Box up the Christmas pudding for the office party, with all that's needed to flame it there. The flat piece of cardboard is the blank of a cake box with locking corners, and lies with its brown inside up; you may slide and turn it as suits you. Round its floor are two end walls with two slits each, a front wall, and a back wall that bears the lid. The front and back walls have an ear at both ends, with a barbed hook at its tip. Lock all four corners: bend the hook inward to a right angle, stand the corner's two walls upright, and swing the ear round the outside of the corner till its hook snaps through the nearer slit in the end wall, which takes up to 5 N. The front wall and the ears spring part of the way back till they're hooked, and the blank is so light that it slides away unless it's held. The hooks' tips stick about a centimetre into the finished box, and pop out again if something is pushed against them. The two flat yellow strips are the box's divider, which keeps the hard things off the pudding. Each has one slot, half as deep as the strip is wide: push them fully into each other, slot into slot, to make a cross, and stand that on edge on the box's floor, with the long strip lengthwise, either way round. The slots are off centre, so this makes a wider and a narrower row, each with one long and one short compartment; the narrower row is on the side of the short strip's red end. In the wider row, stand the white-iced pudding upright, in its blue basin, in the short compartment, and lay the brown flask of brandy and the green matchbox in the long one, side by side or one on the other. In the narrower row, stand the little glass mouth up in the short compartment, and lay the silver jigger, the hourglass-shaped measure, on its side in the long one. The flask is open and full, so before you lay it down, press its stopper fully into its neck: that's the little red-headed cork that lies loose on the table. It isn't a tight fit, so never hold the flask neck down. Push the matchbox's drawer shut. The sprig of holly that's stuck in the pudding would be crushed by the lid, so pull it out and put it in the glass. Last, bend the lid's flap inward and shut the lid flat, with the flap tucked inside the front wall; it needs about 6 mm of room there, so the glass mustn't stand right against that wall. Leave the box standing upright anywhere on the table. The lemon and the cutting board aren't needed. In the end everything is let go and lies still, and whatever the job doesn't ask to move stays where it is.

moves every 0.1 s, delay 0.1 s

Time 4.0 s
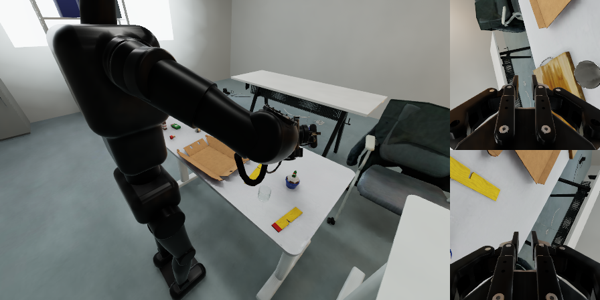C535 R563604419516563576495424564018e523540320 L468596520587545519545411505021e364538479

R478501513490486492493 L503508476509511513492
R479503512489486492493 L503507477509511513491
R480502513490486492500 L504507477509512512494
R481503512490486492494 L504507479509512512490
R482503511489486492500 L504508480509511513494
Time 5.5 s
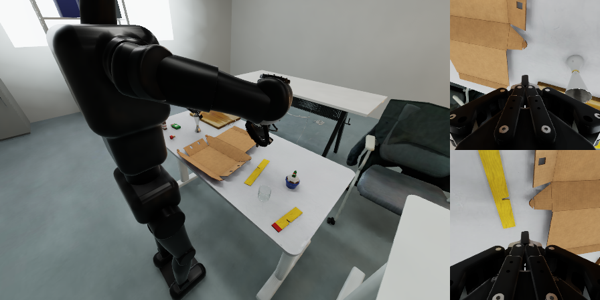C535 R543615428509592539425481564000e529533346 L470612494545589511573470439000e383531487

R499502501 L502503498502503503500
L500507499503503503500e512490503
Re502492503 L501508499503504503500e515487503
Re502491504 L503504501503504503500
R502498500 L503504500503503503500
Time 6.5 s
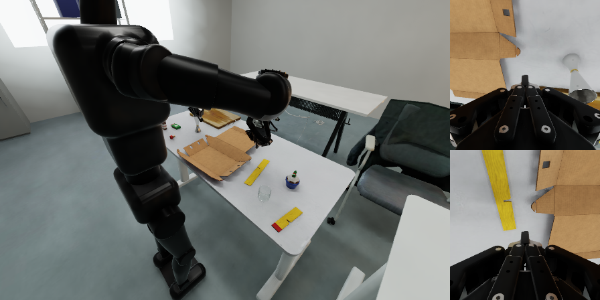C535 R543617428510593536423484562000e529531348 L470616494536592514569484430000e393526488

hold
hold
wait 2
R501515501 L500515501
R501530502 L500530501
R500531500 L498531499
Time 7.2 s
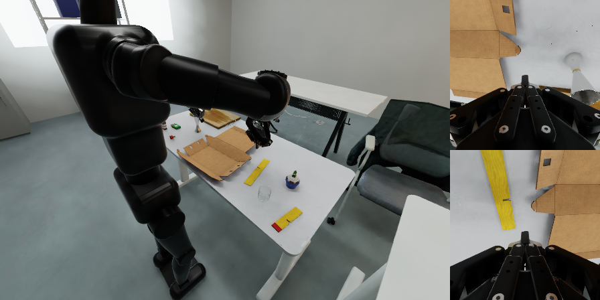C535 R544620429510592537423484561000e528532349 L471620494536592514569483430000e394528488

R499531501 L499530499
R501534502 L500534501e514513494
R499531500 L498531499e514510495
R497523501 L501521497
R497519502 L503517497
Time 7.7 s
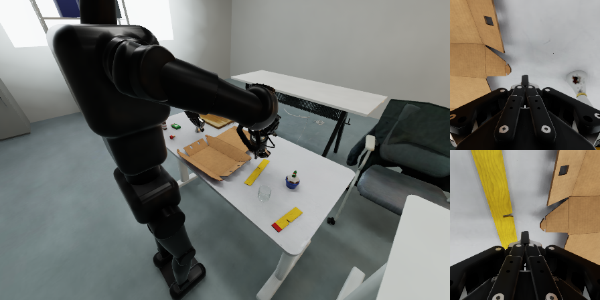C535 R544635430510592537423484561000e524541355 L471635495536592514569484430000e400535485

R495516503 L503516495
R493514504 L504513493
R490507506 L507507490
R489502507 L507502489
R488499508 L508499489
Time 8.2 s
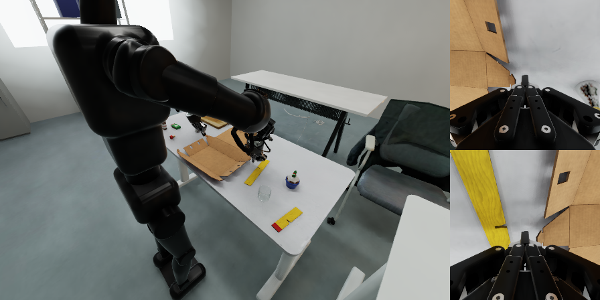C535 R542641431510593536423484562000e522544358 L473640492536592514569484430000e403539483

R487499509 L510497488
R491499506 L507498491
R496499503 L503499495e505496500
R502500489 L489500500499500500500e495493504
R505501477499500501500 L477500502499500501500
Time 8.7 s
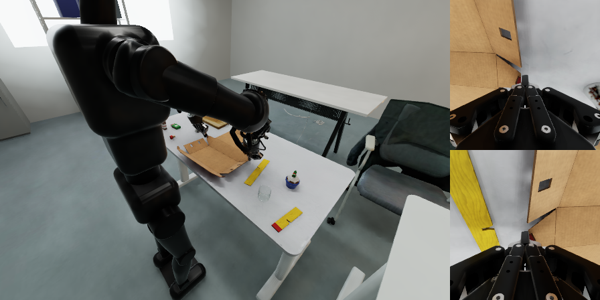C535 R537640434510593536423484562000e521545360 L476640489536592514570484430000e406539482

R495504469496500503500 L470502493498499503500
R481504470495500504500 L471504480496500504500
R475504474496500504500 L475504474495500504500
R477504474496500503500 L474504476496500504500
R476504473495500504500 L474504474495500505500e495493503
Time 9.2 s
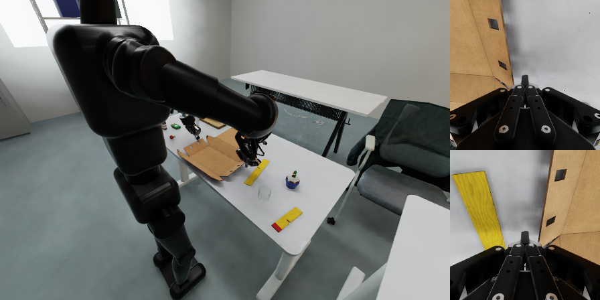C535 R532641421505595532423483562000e524543350 L464641482532594509570483431000e399537485

R477504474495500504500 L474504475495500505500e498493503
R481499490498500502500 L494496482
R484494506 L508492486
R485489514e502492512 L516487486
R484485516e503489514 L516485484e519487500
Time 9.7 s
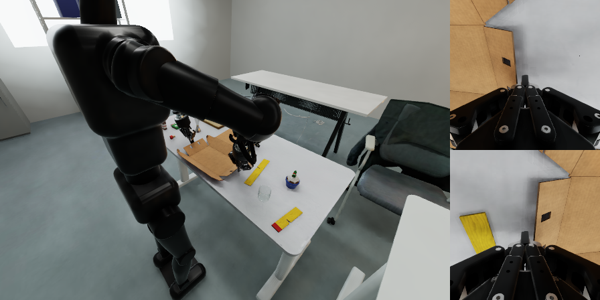C535 R522641414502597526425485564000e525543346 L458640472525597505572485432000e400534485

R479485520 L520485480e524486498
R478488519 L522487480
R480493518 L520492481
R480495519e498492524 L519495480
R485498512e499491519 L513497487e518494495
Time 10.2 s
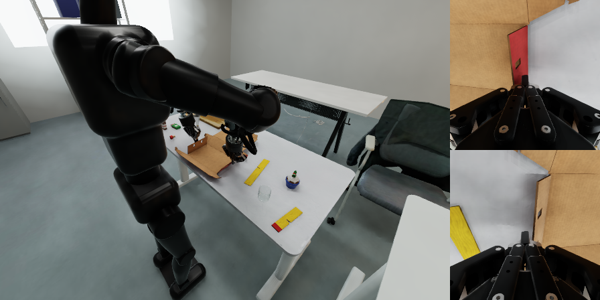C535 R514636421502596526425484564000e525540351 L466635464526596504572484432000e408531484

R495498507 L506498494e512492497
R505500490 L489499505
R512501475 L475500510
R513502476 L476501511
R506504474497500501500e505488491 L474504505499499501500e494489504
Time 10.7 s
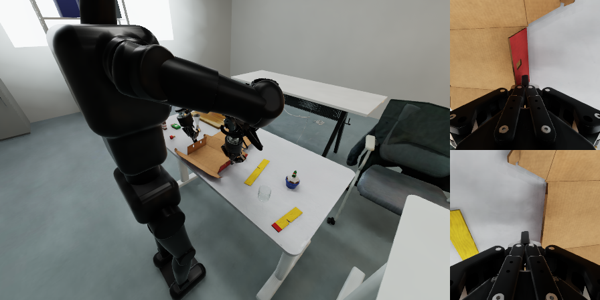C535 R515635418501596527424483563000e527536351 L463635464527596504571483432000e409528485

R500506469497500503500e505487490 L468506499497500502500e494489504
R504506470497500502500 L469505500498500503500
R498506470497500502500 L471505495498500502500
R491508467498500502500 L467508489498500502500
R492507474 L473507490498500503500
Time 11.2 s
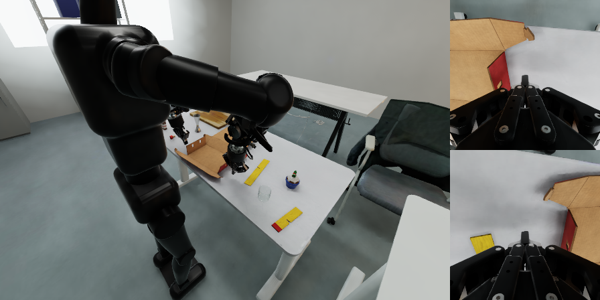C535 R515638403497597523425483563000e529532345 L448638463524597500571482432000e404525487

R489506479e501496494 L480505487e501501500
R485505482e501496498 L483504484e504502499
R485503484 L485504481
R489502488 L488503484
R492501496 L496501488
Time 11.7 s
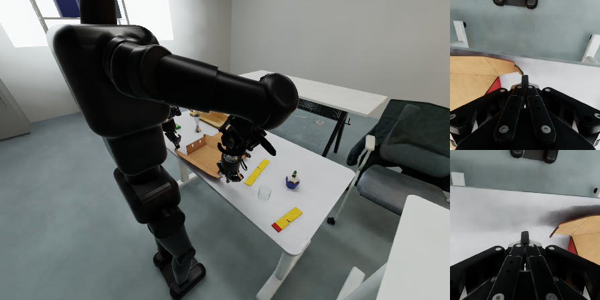C535 R509640394496597523425482564000e529531341 L439640457523597500572483433000e404527487

R493500503 L503499491
R494499507 L508498493e514497497
R496499505e501495513 L505498495e514495497
R497499505e501494514 L506498496
R497498507 L505498496
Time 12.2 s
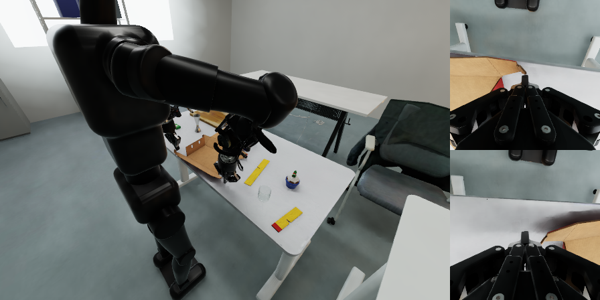C535 R506641394496597522426483564000e529531343 L440640453522598499572483433000e407527486

R495498507 L506498495
R495498506 L506498495
R497499505e500497510 L504499496e509497497
R498499503e500497508 L502499498e507497498
hold
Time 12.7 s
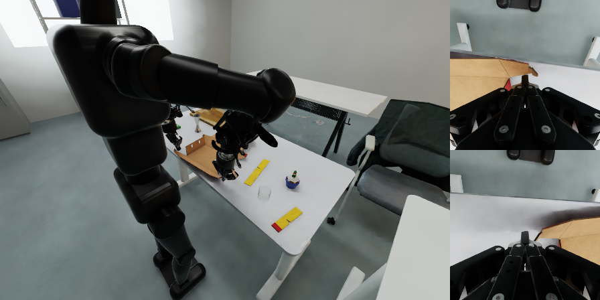C535 R504640396496597522425483564000e529530346 L442640452522598499572483433000e410526485

hold
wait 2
R502502499499499500500 L492497508500497500500
R505503497499497500500 L485494516500494500500
R508503497500497500500 L479497519500496500500
R509503496500497500500 L478502516
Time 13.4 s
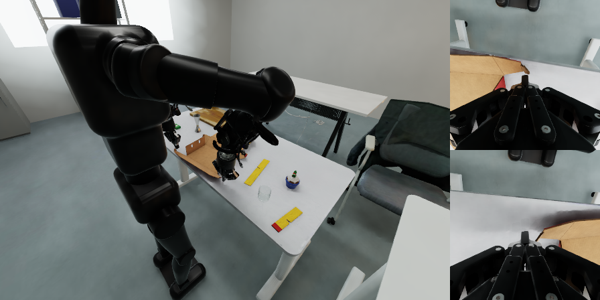C535 R505640396495598522423483562000e529529347 L439638455522597500574483436000e407525486

R506502497e500495504 L485503509
R504501499e500495506 L490505497
R502500501 L492507490
L492506490
R498500503 L499502492
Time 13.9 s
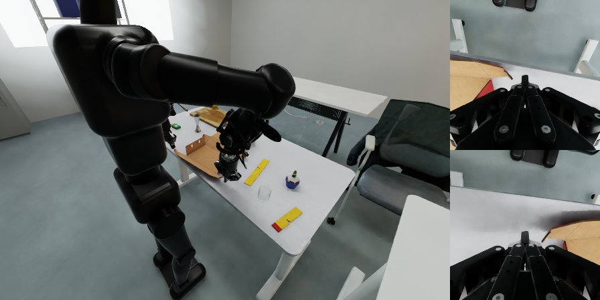C535 R506641395495598521422483560000e529528348 L433640456523597500575483436000e403525487

R495499506 L506499494
R494498508 L508498493
R494498507 L508498494
R495498506e499496511 L506498495
R495498505e499496512 L506498495
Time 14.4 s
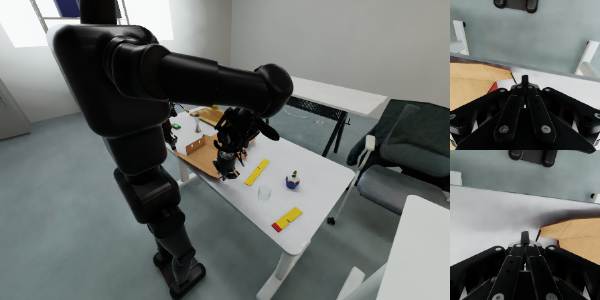C535 R504640398495598521422483561000e529528351 L435640454522598500575483436000e406526486

R495498506 L506499496
R494499506 L507499495
R496499503 L504499497
R498499501 L502499500
hold
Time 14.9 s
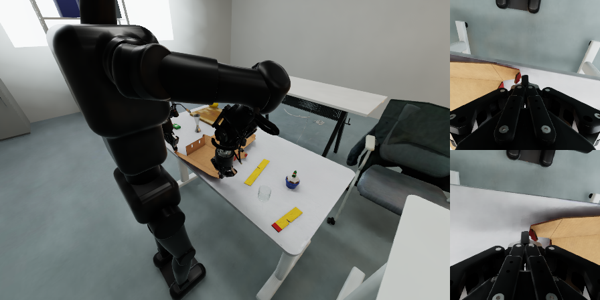C535 R502640400495598521422483560000e528527354 L438639452522598500575483436000e407526486

hold
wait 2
R505488496502503501514 L497486506500497500514
R510477491503505503506 L494472512500495501509
R509481493505508505505 L504469517499491502528
R503489498507511507500 L516471518499488503522
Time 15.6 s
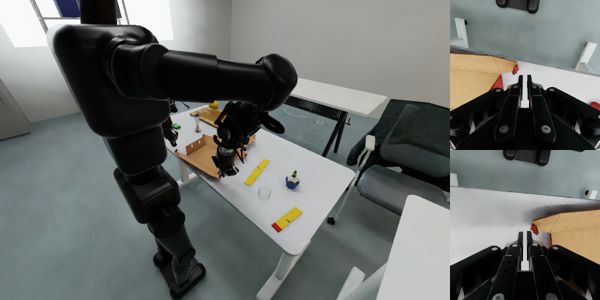C535 R503635398493597523424480562007e530524350 L436634454521598500577483438009e405522487

R499495497506509507500 L519477515500490502514e506475499
R495496497506510507505 L523480512500489501526e514478496
R491496499508513509505 L528480512501486502524
R493499497505508506500 L520487508501492501515
R492500497505509506505 L516498501501491500526
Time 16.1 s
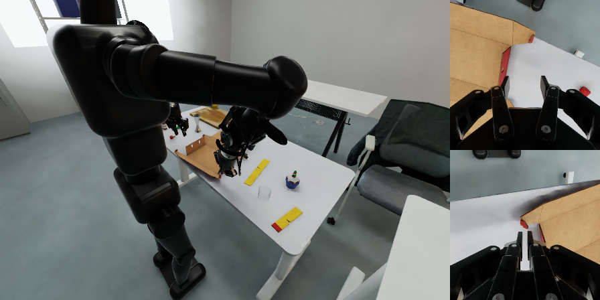C535 R502631398486591539442461572009e530524338 L446622461515599503591487460052e408511486

R486498501508512509505 L515504497501485502524e526500490
R481501499508514510507 L514511490502484502525e533507487
R480502499508514510505 L511516487503486501513
R477503500509514511507 L505521482502485501507
R477505501509514511505 L502522482502484501500e522524486
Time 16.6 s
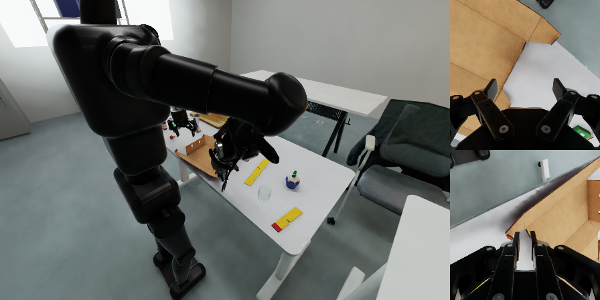C535 R495630400483581556467442574018e529530331 L453626459512599510598490486086e418514482

R475506502508513511507 L500514487501492501500e518510489
R476507503508513511505 L500505495
R477507504509514510507
R478508504508514510505
R478509505508513511500 Le508491495
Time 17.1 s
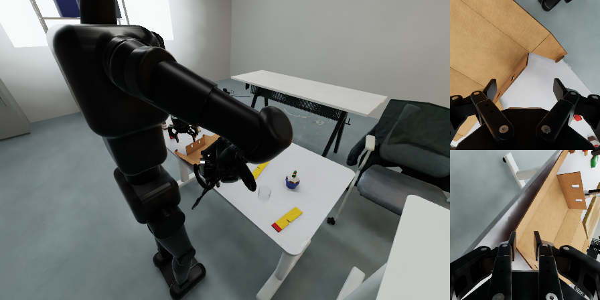C535 R485631403485568572494427568026e524542326 L453630455510599512599491496086e424520479

R481509506508513511500 Le509490494
R488507502504508507500 L502498500
R490506502505508506500
R493505507507510507500
R490507503504508507500 Le508491494
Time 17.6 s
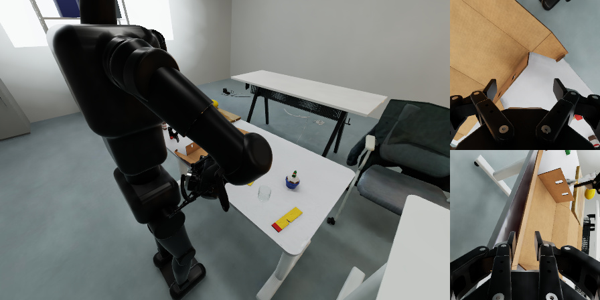C535 R478634407492555583521419555029e515555322 L453630455510599513599491496086e426518478

R495505504503505504500e481514489 Le510490493
R497505505503504503500e482513488 L502499500
R498507503502505503500
R497505504502504503500
R498504506503504503500 Le509492493
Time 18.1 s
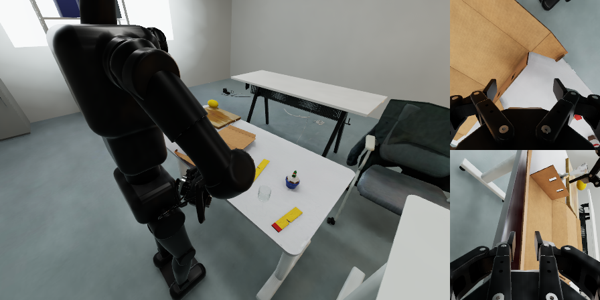C535 R476636409496549587532418548029e507562319 L453630455510599513599491496086e428516476

R499504504502503503500e485509494 Le510491492
R498503501e489505493 L502499501
R499503498
R499502499
hold
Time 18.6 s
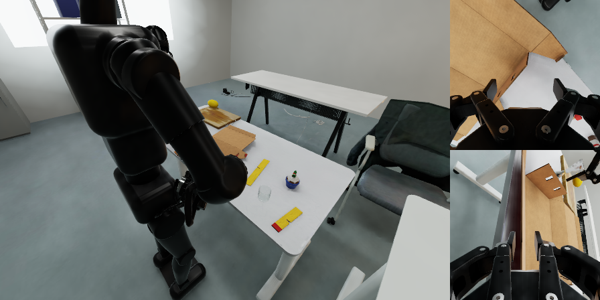C535 R475637411497547588536418545029e503564318 L453630455510599513599491495086e430514475

hold
hold
hold
hold
hold
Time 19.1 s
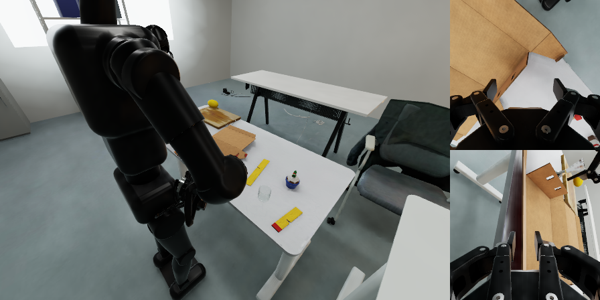C535 R476637411497547588536418545029e503565318 L453630455510599513599491496086e430514474

R500503505
R500506510
R500506513
R500505513e490508504
R500505513e489508503
R500507511
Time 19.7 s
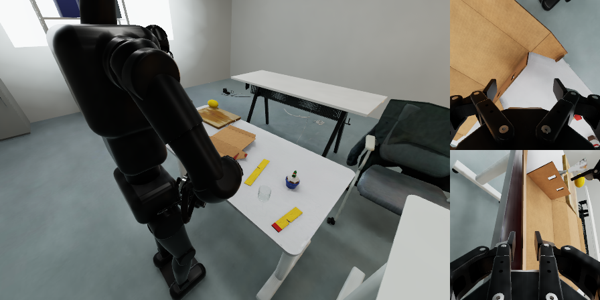C535 R475639415497547588536418545029e501567320 L453630455510599513599491496086e430514474

R500504507
R500500503
R501499501500500499471
R501499501500500499471
R500499501501500500484
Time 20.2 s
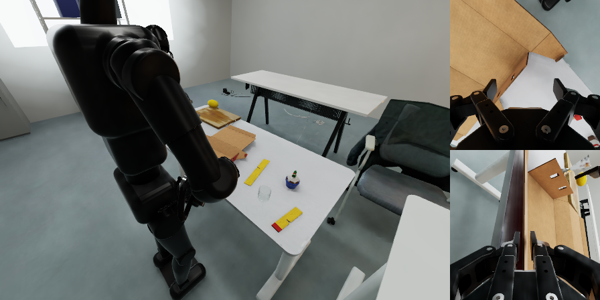C535 R475641418498548588536418545010e499569322 L453630455510599513599491496086e430514474

hold
hold
hold
R501497502494500505497
R503495504487500510497
R505493504486500512497
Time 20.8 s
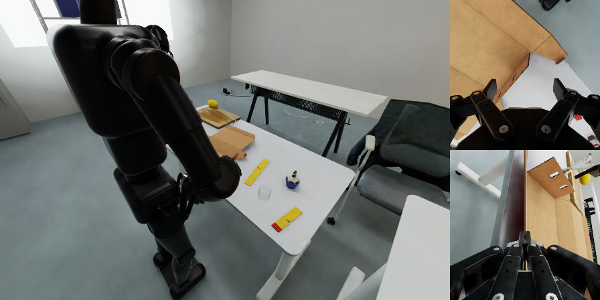C535 R475641419495553585540423550004e501568322 L453630455510599513599491496086e430514474

R506493504486500512497
R506494505486500511497
R507494505486499511497
R507495505486499511497
R508495506486500511497
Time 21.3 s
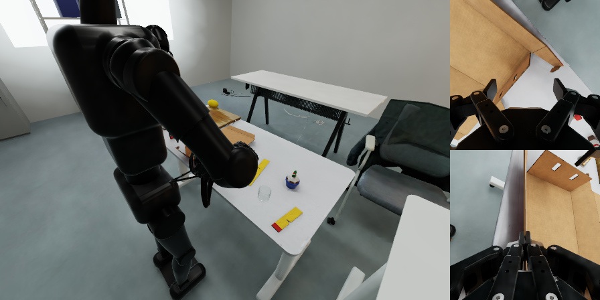C535 R476638421482570570554448566004e510562326 L453630455510599513599491496086e430514474

R508496507486500511497
R508497508486500511497
R507498506492500505497
R507499506493500504497
R504500505490500508497
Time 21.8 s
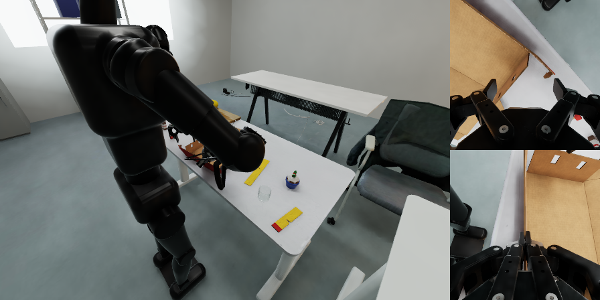C535 R479637423467580550561478576004e515558336 L453630455510599513599491496086e430514474

R506499506491500507497
R506499506491500507497e509488524
R506500506490500508497e510485529
R508500506492500506497
R506500504496500502497
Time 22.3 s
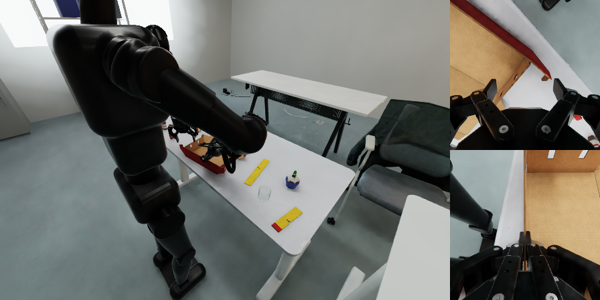C535 R480637425454582536563501578004e518554347 L453630455510599513599491496086e430514474

R503500502
hold
hold
hold
L500511500
L500519501
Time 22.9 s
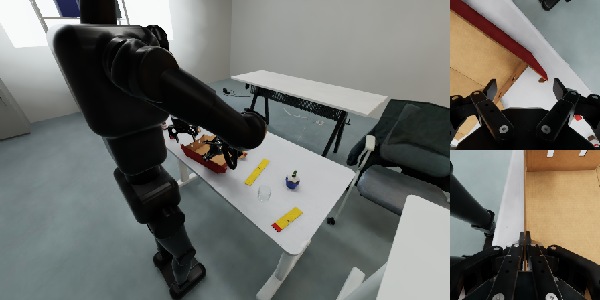C535 R481637426453582534563504578004e518554349 L453631455510599513599491496086e430514474

L498516499
L499513499
L499513499
L499513499
L499509498e505504495
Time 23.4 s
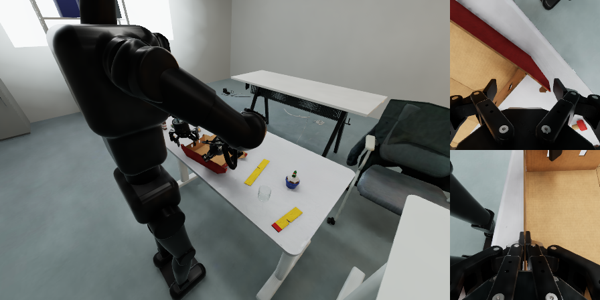C535 R481637426454582534563504578004e518554349 L453637455510599513599491496086e431520473

L501503497500508501489e509496491
L503498497501516502489
L505497498502519501479
L505497497502519502484
L504497495502519502475
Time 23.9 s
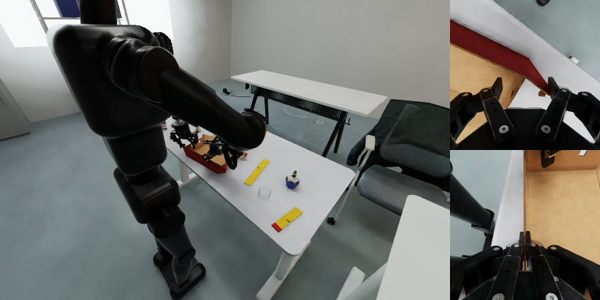C535 R481637426454582534563504578004e518554349 L454639455510599513597493478072e435519469

L504497496502519502483
L501497498502519502476e501498499
L501498499502519502484e497500503
L499499499501514502480
L499499499501511502487
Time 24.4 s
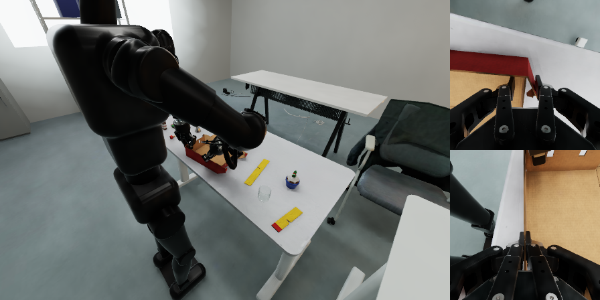C535 R481637426454582534563504578004e518554349 L455638454510599513584498446035e438516466

L500499500501507501471
L500499499500503500476e496503505
L500500499500501500489e495503507
L499500498499499500495
L500500499500499500495
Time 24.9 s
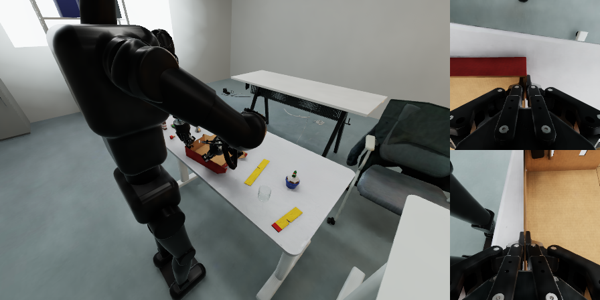C535 R481637426453582534563504578004e518554349 L455638454510599513578500437006e438516466

L500500499500500500495
hold
hold
hold
hold
R500500500500500500519
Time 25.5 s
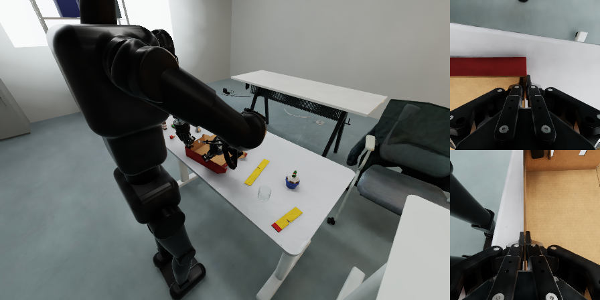C535 R481637426453582534563504578004e518554349 L455638454510599513578500437006e438516467

R500500500500500500519
R500500500500500500514
hold
hold
hold
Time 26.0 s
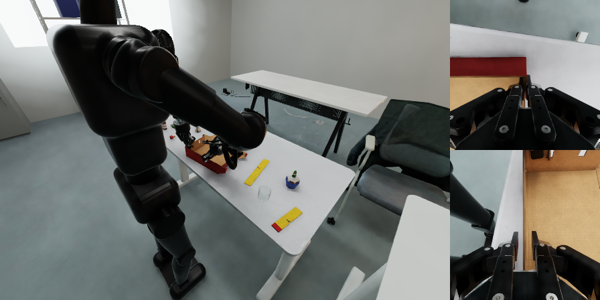C535 R481637426453582534563504578021e518554349 L455637453510599513578500437006e438516467

hold
R507487494500499499500
R515474489501497498500
R515475493503492493506
R510483497504488489506e515471507
R505486499504485489507e514469514
R510486500504484487505
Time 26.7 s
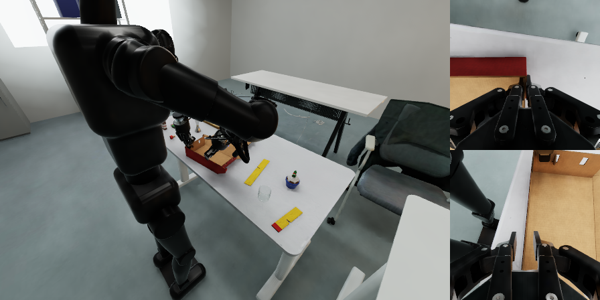C535 R485629422457585531554497584026e524545347 L455638453510599513578500437006e438516467

R509487502504485488507
R507488501504485489505
R508489501504484489507e506472514
R508491500503484489505e505469517
R511491503504484488507
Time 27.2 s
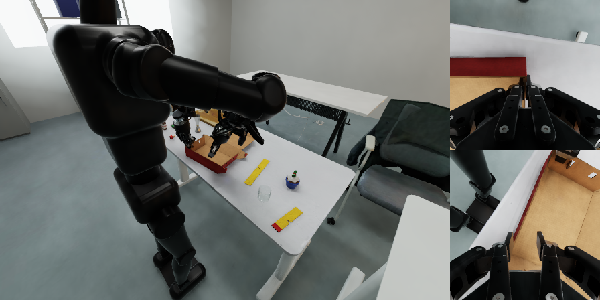C535 R489624422467591526526482595035e527534353 L455638453510599513578500437006e438516467

R509493503504484489505
R508496502503484490507
R508498502503484491505e498477518
R509500502503484491507e496475520
R512500503503483489505
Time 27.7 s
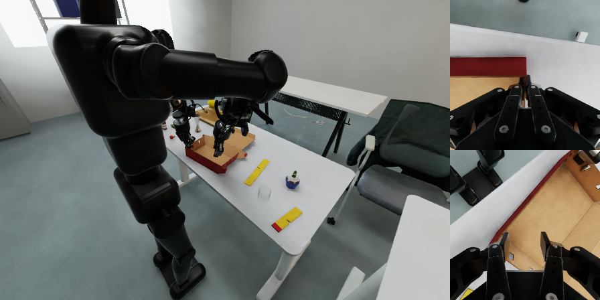C535 R494622422478594524491473596046e527523360 L455638453510599513578500437006e438516467

R511502504502484489507
R510505503502484490505
R510506503502484491505e492488518
R510507502501484491500e491487520
R511507503501483489500
